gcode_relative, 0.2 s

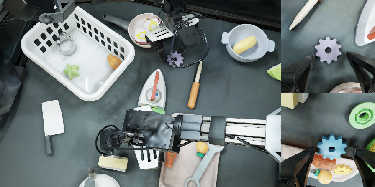R -29 -48 17, 0 -26 -97, 94 33 -9, 61. L 247 -38 19, -36 -23 -90, -65 76 6, 60. Camera -117 -24 719, 30 7 -95, 24 -97 0

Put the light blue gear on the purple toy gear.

T1 G91 G1 X0.0 Y0.0 Z0.0 A0.0 B0.0 C0.0 S33.6
T2 G91 G1 X-3.4 Y16.7 Z45.7 A-2.0 B0.4 C10.8 S60.6
